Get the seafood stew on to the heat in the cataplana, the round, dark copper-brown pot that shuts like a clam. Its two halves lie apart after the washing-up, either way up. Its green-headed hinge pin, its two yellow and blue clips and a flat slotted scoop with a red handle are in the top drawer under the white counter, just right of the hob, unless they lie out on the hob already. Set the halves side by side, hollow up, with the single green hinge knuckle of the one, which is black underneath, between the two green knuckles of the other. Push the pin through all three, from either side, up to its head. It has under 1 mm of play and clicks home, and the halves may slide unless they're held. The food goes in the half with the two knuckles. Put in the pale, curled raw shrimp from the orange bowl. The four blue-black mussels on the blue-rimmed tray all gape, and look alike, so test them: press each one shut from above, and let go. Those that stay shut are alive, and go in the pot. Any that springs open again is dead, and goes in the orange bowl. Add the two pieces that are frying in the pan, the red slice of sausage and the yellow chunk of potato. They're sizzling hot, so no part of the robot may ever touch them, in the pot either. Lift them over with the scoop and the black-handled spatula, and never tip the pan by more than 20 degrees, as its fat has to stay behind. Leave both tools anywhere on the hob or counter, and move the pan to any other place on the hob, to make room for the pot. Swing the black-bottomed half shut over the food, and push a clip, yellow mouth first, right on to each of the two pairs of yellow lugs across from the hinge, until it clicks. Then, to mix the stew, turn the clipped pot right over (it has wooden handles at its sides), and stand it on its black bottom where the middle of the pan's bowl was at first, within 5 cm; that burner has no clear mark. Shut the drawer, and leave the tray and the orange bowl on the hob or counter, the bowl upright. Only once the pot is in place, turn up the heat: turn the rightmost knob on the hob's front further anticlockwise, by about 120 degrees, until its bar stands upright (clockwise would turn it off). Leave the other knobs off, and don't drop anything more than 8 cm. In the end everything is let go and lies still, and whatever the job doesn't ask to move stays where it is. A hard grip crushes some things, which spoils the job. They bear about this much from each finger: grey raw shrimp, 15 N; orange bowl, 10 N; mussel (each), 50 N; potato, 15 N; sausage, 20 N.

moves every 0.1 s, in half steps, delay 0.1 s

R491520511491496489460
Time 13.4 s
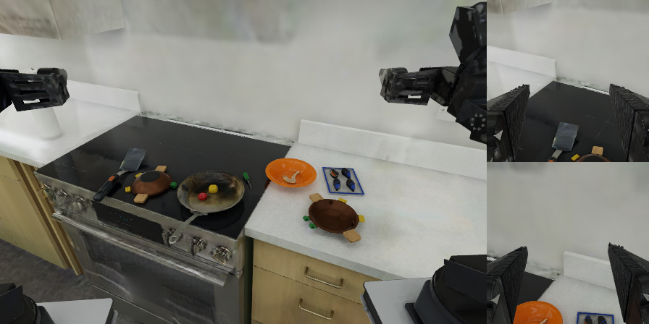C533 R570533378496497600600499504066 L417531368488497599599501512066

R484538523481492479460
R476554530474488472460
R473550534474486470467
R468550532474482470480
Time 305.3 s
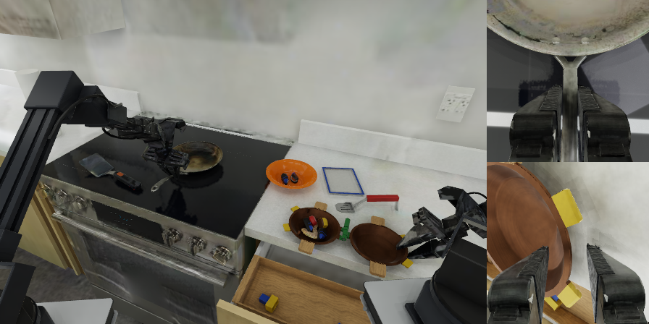C533 R597642368443579523574562473030 L444639444513592536594500466012

hold
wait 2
R500502500498502500470 L502496502
R500502500498502500470
R500500500500500500484
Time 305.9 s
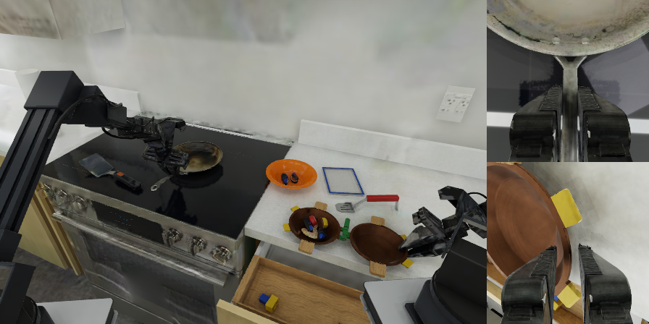C533 R597642368443579523574561472006 L444639444513592536594500466012

R498500500500498500495
R498500500500500500495
R500500502500500500495
R498478500495500484495
R498458500488500469495
R495444508487498461495
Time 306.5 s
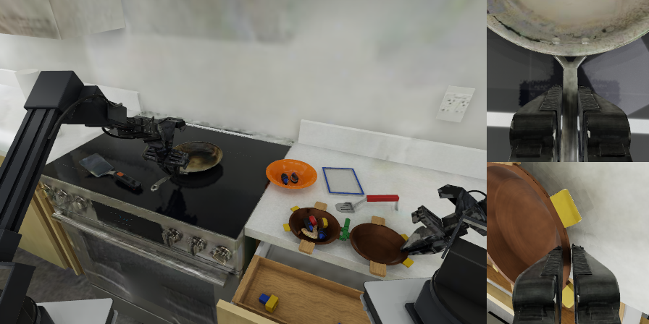C533 R597637368453586519580551468006 L444639444513592536594500466012

R493444512485498459495
R496454530489486463495
R499462544492472469495
R500466558494466471495
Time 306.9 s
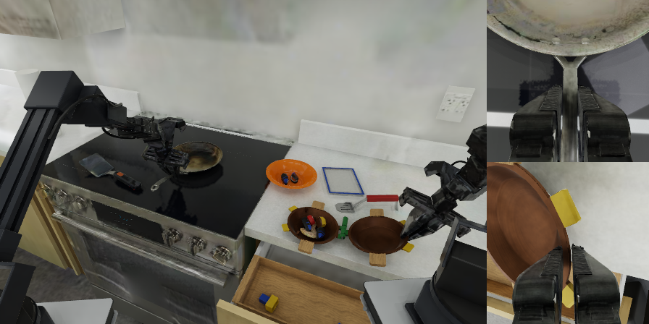C533 R596629373471595509591531472006 L444639444513592536594500466012

R503466572496464472495
R498466578498462470495
R492466580498462470495
R488464581500464470495
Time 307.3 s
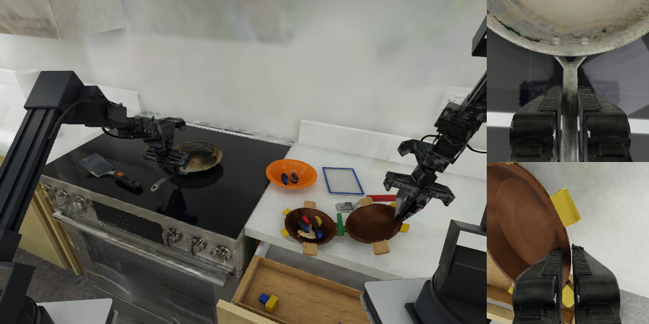C533 R595624384486599500599514493006 L444639444513592536594500466012

R482464581502464470495
R476466578504464472495
R474466580506464472495
R470468576508466471495
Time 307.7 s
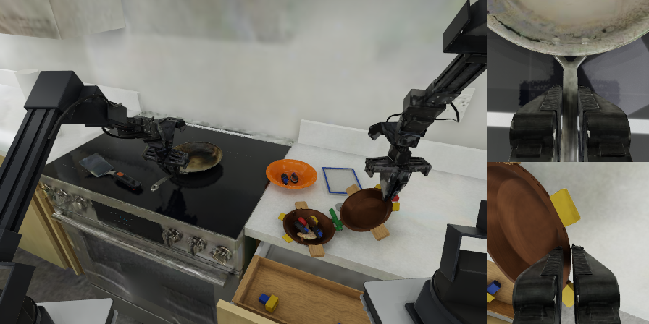C533 R591618395501600500599499513006 L444639444513592536594500466012

R467472574508466471495
R461474569510466473495
R459476567512466473495
R455476563514466473495
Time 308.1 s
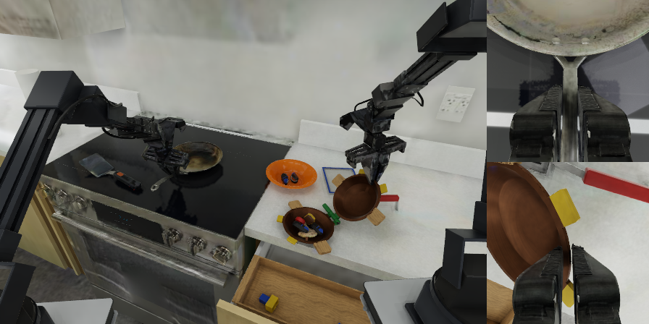C533 R584614405518598506592481534006 L444639444513592536594500466012

R451476561514466473495
R450478555516468475495
R446478552518466475495
R444480548520466477495
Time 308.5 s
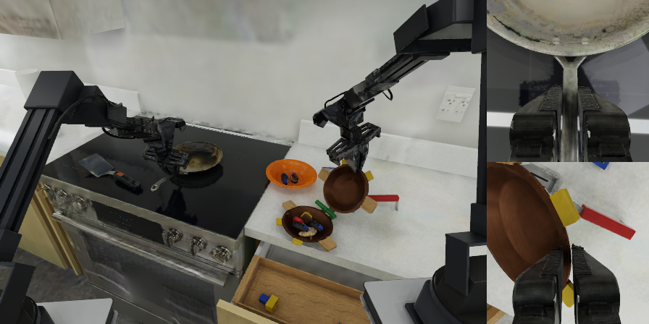C533 R576610412531593518579464550006 L444639444513592536594500466012

R443480546522466478495
R441480540522466480495
R444484532522464480495
R446484524524466480495
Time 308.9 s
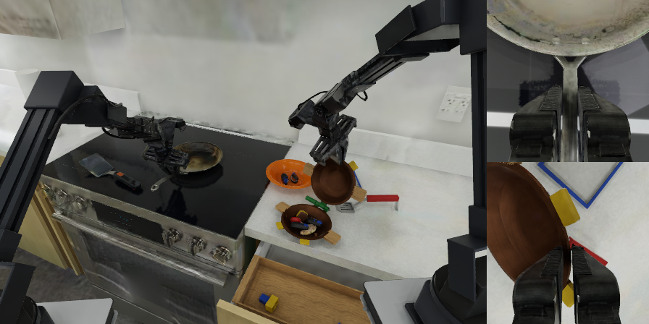C533 R564607418538585538559447561006 L444639444513592536594500466012

R444482522525466482495
R443480518527464484495
R441480516527464486495
R439478512529464488495
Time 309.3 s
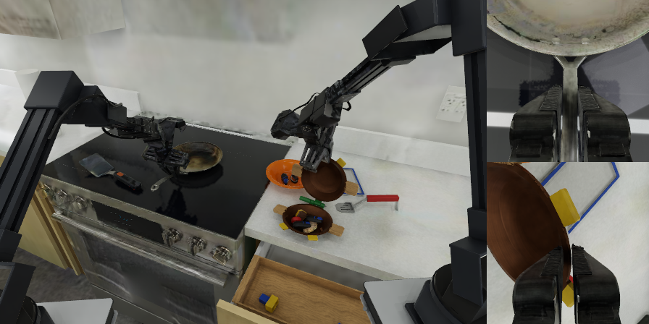C533 R556606419537574556539433563006 L444639444513592536594500466012

R439476510531462488495
R442478504531462490495
R444482500531462490495
R448484496531462492495
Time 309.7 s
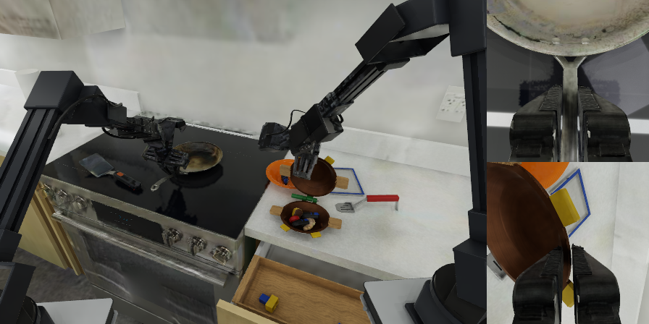C533 R548605419529562572523422558006 L444639444513592536594500466012

R450484492531462492495
R453488491531462494495
R459490489530462496495
R470496494522474496495
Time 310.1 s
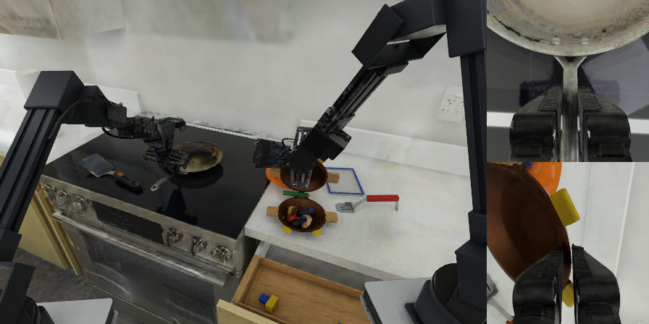C533 R540603416513548587509412547006 L444639444513592536594500466012

R476500494520478497495
R481504491518478499495
R483504491518478499495
R488504493514486499495
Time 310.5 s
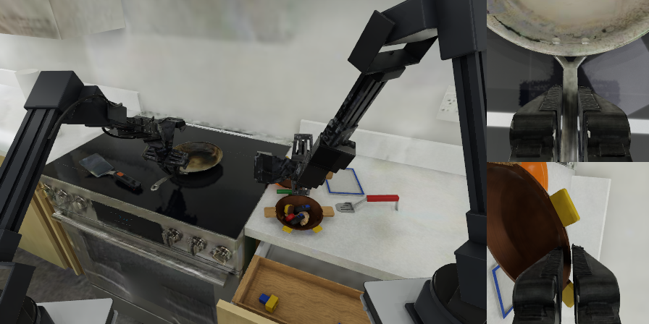C533 R537603414502538592501408538006 L444639444513592536594500466012

R492504495514488501495
R490504493514486501495
R491504491516482501495
R495506492516484501495
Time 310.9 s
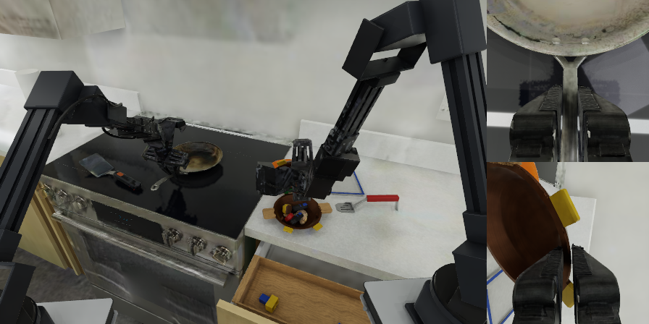C533 R534603412492531595497405531006 L444639444513592536594500466012

R500506498510492503495
R504504502504498504495
R506504504
R508504505
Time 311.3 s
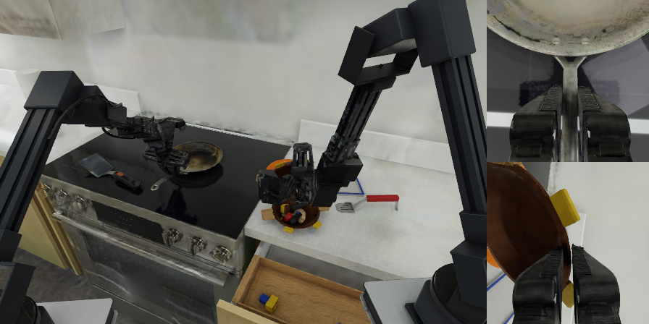C533 R533603411488527595495404527006 L444639444513592536594500466012

R508504505
R508504505
R506502504
R504502502
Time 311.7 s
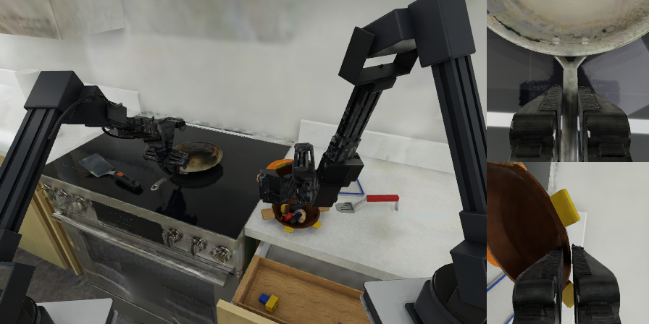C533 R534604411488527596497404527006 L444639444513592536594500466012

hold
hold
hold
R502498502500498500540
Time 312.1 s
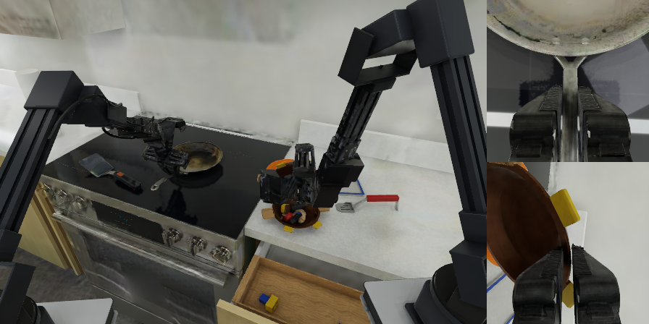C533 R534604411488527596497404527006 L444639444513592536594500466012

R504496500500498500540
R504496498498496498535
R504494496496496498515
R504492494
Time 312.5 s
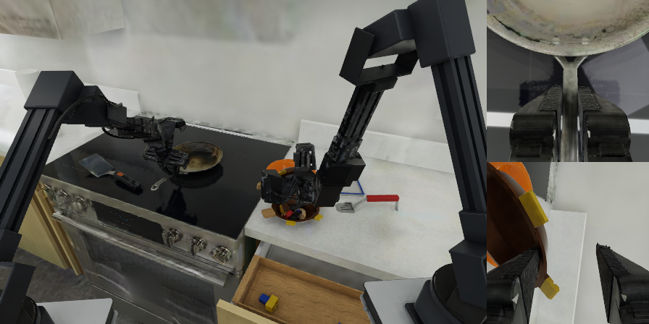C533 R535604412487527595496404527050 L444639444513592536594500466012

R507492492496496500500
R507494490
R509498489496496500500
R508508478494498500500
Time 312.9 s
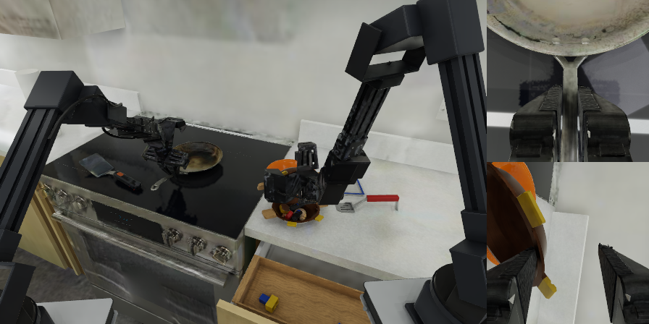C533 R535603411485529594495404529050 L444639444513592536594500466012

R508514473492498499500
R509524463490498499500
R507532458490498497500
R505544454488500497500
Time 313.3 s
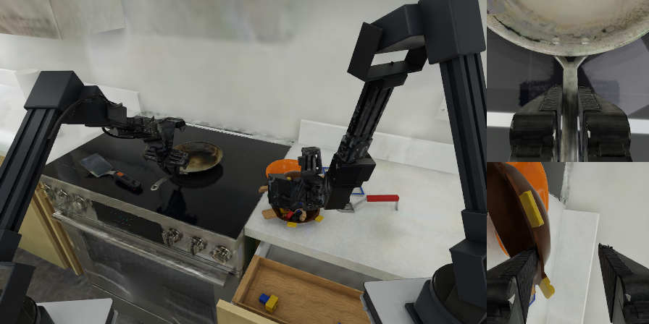C533 R538607406485534593495406533050 L444639444513592536594500466012

R503554452486498497500
R501558454484498495500
R503558458484498495500
R501558460484498497500
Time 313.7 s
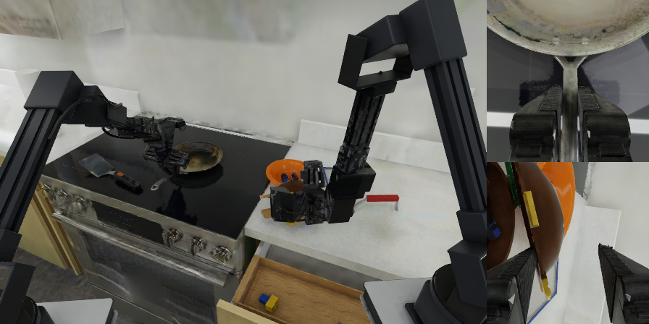C533 R538615401486540591494408539050 L444639444513592536594500466012

R503556464484498497500
R502552466486498495500
R502550468486498495500
R500542470490498497500
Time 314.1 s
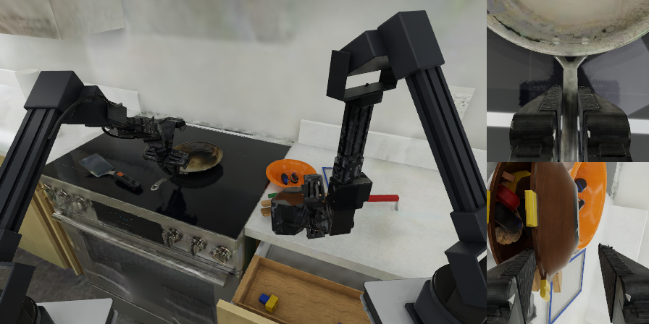C533 R539624396486547587493412546050 L444639444513592536594500466012

R500536472494498498500
R498526472
R498518470
R500508468
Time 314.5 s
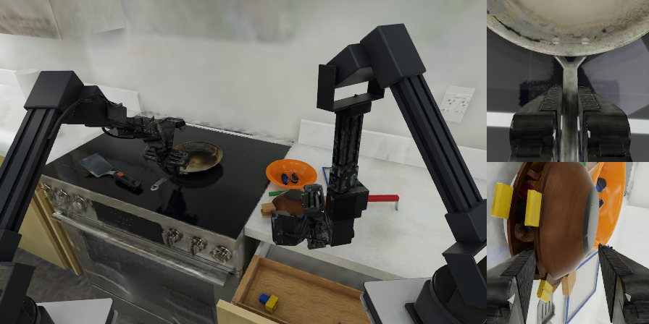C533 R539628393486547587493412546050 L444639444513592536594500466012

R504502468
R502498470
R504496472
R502494474
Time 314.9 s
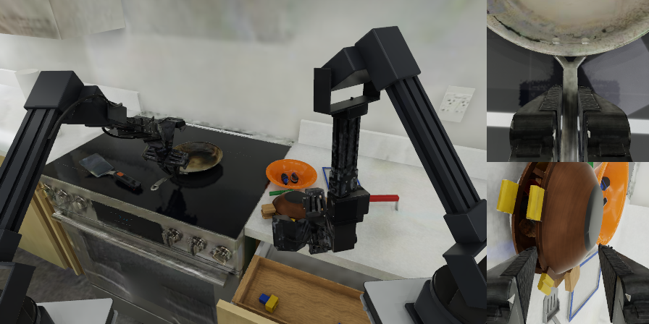C533 R540628390486548587493412547050 L444639444513592536594500466012

R502490476
R499492480
R497494484
R499496488
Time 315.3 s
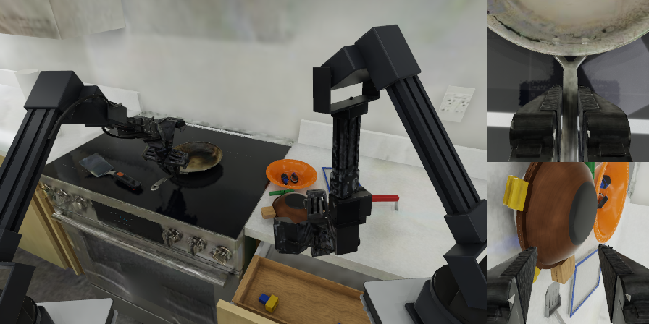C533 R540627388486548587493412547050 L444639444513592536594500466012

R499496488
R499498490
R501498488
R501498492
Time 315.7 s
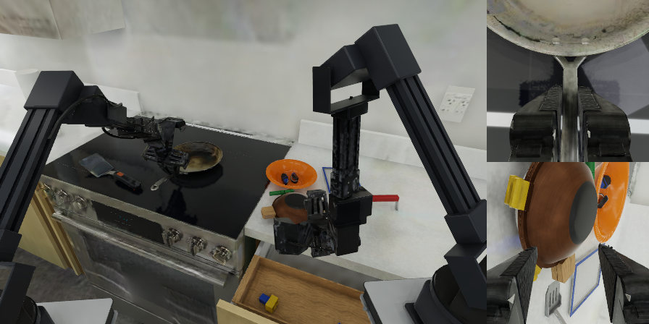C533 R540627387486548587492412547050 L444639444513592536594500466012

R498500494
hold
hold
hold
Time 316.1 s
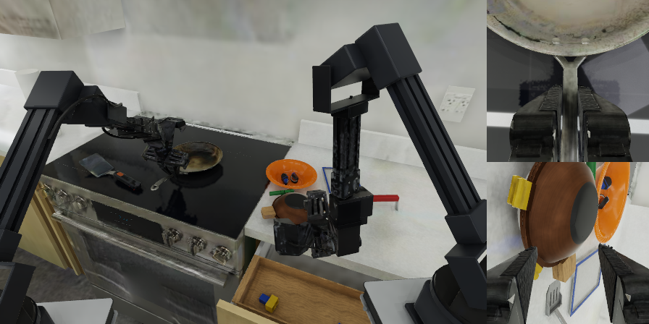C533 R540627387486548586492413548050 L444639444513592536594500466012

hold
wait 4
R496490494498508506486 L500500500502500500529
R495482488493518512486 L500502498500502500529
R489490481491528515492 L500500498500502500522
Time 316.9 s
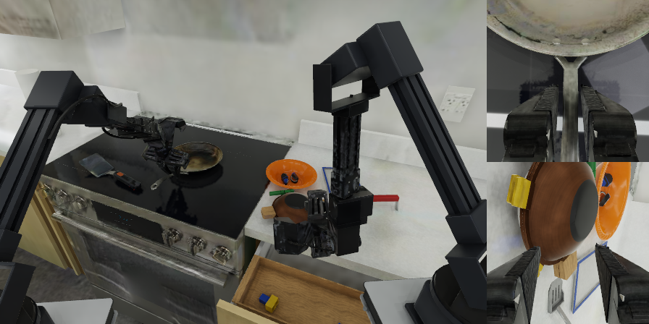C533 R540625385490550586499414550038 L444639444513592537594500466037

R490504477489534519500 L500502496
R487514479488536521500
R487516485490538523500
R487512489492534522500 L499472486
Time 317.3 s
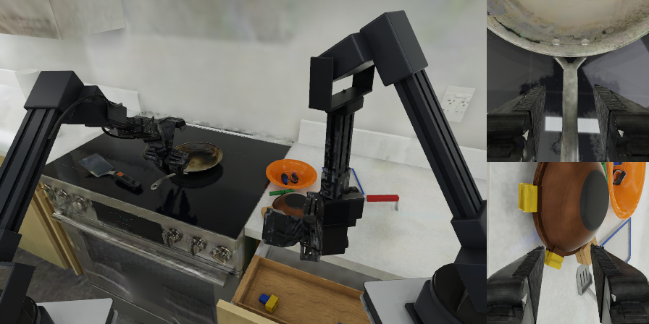C533 R538627381502556583521419555037 L444639443513592536594500466040

R487510491495530520500 L500446472
R486508495495526520500 L502420472504500500500
R486508493494530522500 L524424470515508511500
R487510491494534524500 L543440463523514520500
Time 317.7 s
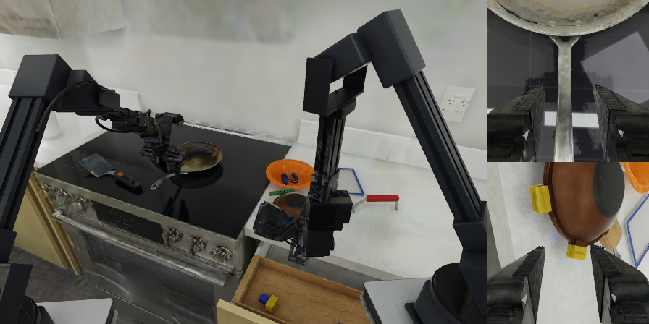C533 R538629378510561579540425552037 L443629437510592539594505465040

R484508495497522518500 L548464473519516517500
R484506497497520516500 L566472471519522511500
R486506497497524518500 L567476465519524509500
R486506497497524518500 L561476466519522509500
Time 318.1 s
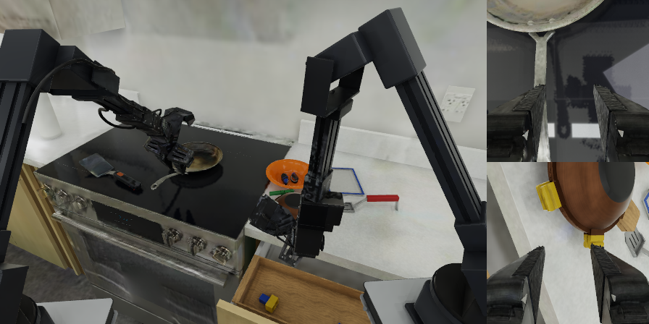C533 R537631376516564575555431548037 L452624432507587548588517456040

R484506497497526520500 L571478463522526506500
R484506495496528522500 L577482457524532504500
R486504497497522518500 L563486466520526501500
R484504497497524520500 L565490465518530497500
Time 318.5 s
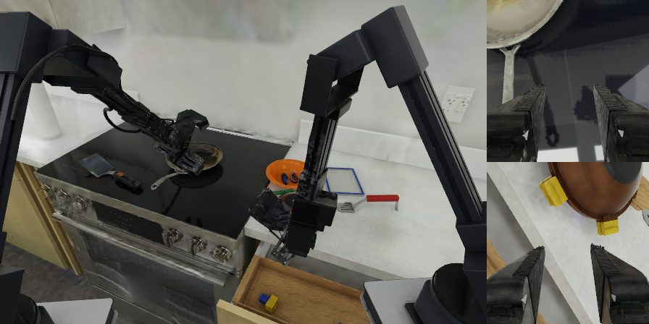C533 R536632374520568571567438541037 L461622426512582556581524447040

R482508495496530522500 L571490459519534493500
R484504499499524518500 L556494468515526493500
R482506497497522518500 L563496462511528489500
R484506497496528522500 L569498457511532485500
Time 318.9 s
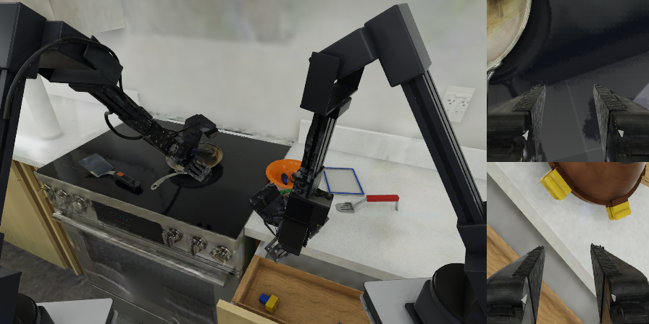C533 R535634372523572566579446531037 L470620421524575561574526438040

R484504499499522518500 L559498462509530489500
R484504499499526518500 L565498459507534484500
R482506497496530522500 L572500453505536480500
R480506497496536526500 L576504449502540476500
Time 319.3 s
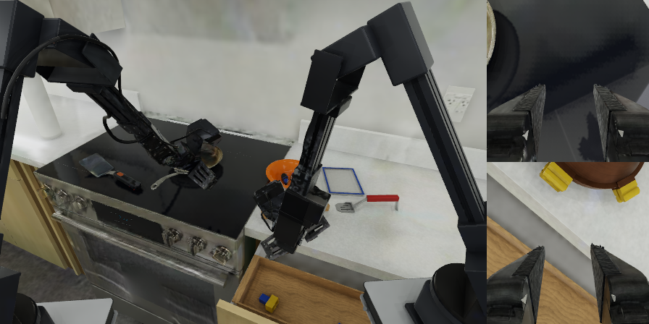C533 R534635370526576559588456518037 L480619415543568559564524427040

R482506497496538528500 L576506447498540474500
R482506497494538526500 L576518441494540475500
R486506499494538526500 L575532435490540477500
R490504503497526518500 L554532450491528485500
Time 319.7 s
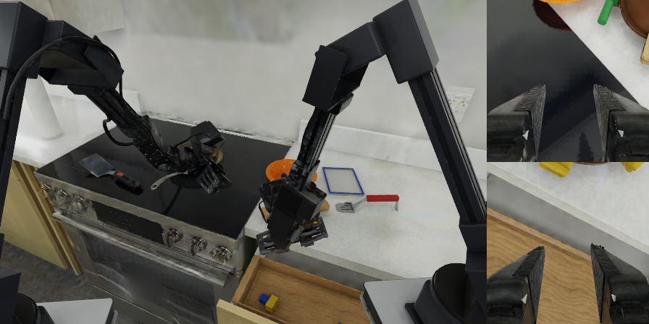C533 R532637367527582550595470498037 L492618408565559547548515414040

R490506503497528518500 L553530456489530485500
R486506501496532522500 L561532454487534481500
R484506501496538524500 L568536449485540479500
R486506501496540524500 L568536447485542481500
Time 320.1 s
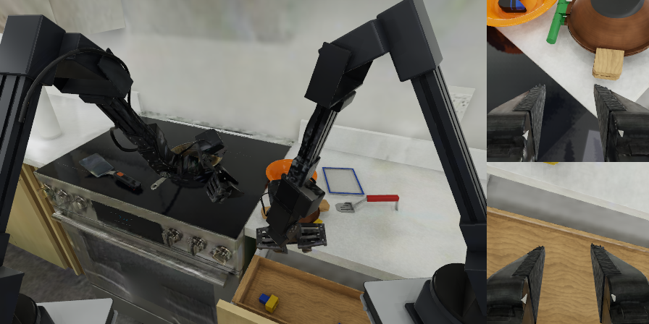C533 R531638365526587543596480481037 L501620401579553531533506406040

R486506501496540524500 L547530461489530487500
R486508501496542524500 L528524474492516495500
R484506501496540524500 L513520485494506500500
R486506499494540524500 L511518487
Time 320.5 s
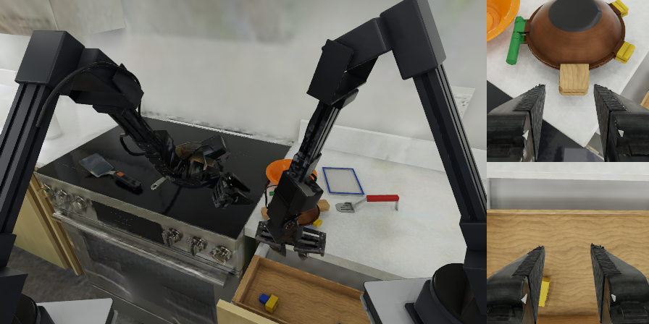C533 R530640363524591533590492458037 L506622398584550520521502402040

R484506501496540524500 L509518487
R486506501496542522500 L509518487
R484508501496542522500 L509512491
R484508503494542522500 L506508494
